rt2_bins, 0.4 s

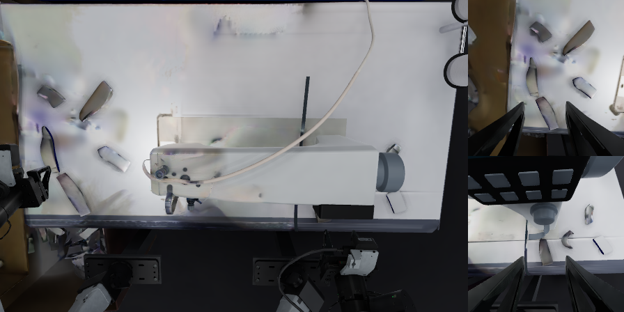R 168 -309 157, 61 1 -79, -2 -100 -3, 58. L 306 362 150, 30 3 -95, 8 -100 0, 58. Camera 480 -88 857, -19 2 -98, 0 -100 -2

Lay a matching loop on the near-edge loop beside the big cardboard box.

0 127 126 84 127 129 136 106 135 147 89 127 135 130 105
